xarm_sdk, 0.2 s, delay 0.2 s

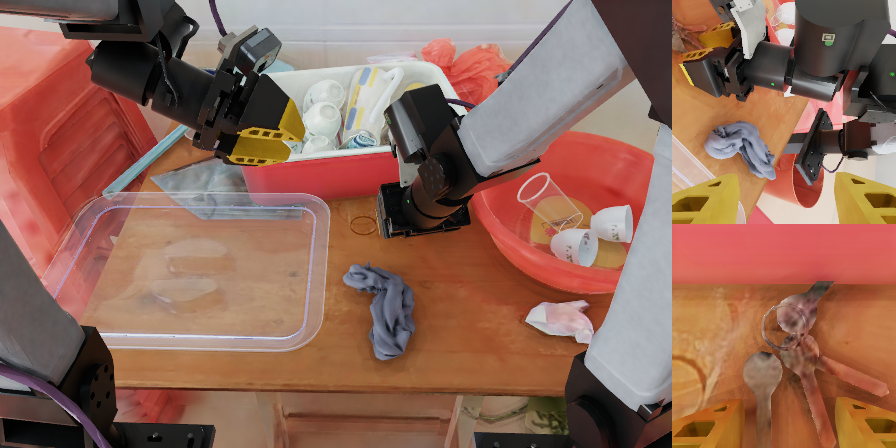R 336 -84 13, 56 12 -82, 20 -98 0, 41. L 262 62 193, -5 -88 -46, -44 -40 81, 44. Camera -181 -14 499, 72 4 -69, 4 -100 -2
right.set_servo_cartesian([335.6, -83.9, 13.0, -180.0, -35.0, 11.6])
right.set_gripper_position(374)
left.set_servo_cartesian([262.1, 62.1, 192.6, 119.9, -21.6, -15.3])
left.set_gripper_position(399)

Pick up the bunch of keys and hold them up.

right.set_servo_cartesian([300.5, -85.7, 46.3, -180.6, -34.1, 11.4])
right.set_gripper_position(199)
left.set_servo_cartesian([261.9, 62.0, 192.8, 119.9, -21.7, -15.2])
